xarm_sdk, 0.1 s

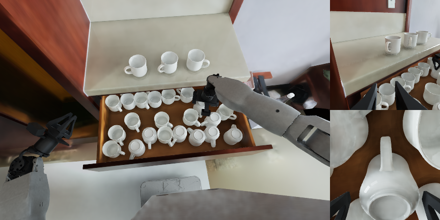R 542 -203 80, 2 -1 -100, 26 97 -1, 88. L 424 378 323, 78 -62 1, -62 -78 1, 22. Base. Head -6 66. Camera 166 53 897, 40 -4 -91, -10 -99 0
right.set_servo_cartesian([542.0, -202.9, 80.2, -179.7, 1.5, 164.9])
right.set_gripper_position(835)
left.set_servo_cartesian([424.1, 378.0, 322.8, 35.4, -89.0, 106.1])
left.set_gripper_position(212)
base.move(0.0, 0.0, 0.0)
head.move(-5.7, 66.0)

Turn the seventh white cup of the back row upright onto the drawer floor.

right.set_servo_cartesian([537.4, -201.1, 64.2, -179.4, 0.8, 165.7])
right.set_gripper_position(847)
left.set_servo_cartesian([424.1, 377.7, 322.8, 29.4, -89.0, 112.1])
left.set_gripper_position(225)
